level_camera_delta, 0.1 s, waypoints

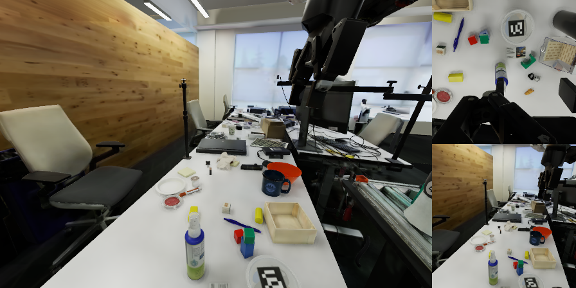R 150 25 287, -13 99 -5, -4 -5 -100, 65. Camera 486, 0 33 94, 100 -1 0

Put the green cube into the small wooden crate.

R497575527500499504484
